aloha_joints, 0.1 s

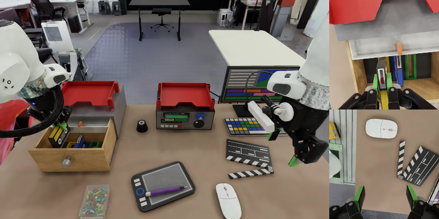R joints -89 71 133 -144 -44 84 -33, 311 -292 202, 0 0 -100, 98 18 0, 80. L joints -7 -20 1 -142 3 132 -8, 469 358 152, 16 1 -99, 0 -100 -1, 16. Camera -9 15 598, 78 -1 -62, -1 -100 0
[-0.127, -0.351, 0.009, -2.478, 0.045, 2.302, -0.133, 0.18, -1.562, 1.236, 2.318, -2.520, -0.767, 1.463, -0.576, 0.91]

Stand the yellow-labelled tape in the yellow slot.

[-0.123, -0.300, 0.009, -2.541, 0.050, 2.424, -0.137, 0.01, -1.561, 1.236, 2.317, -2.520, -0.767, 1.463, -0.576, 0.91]
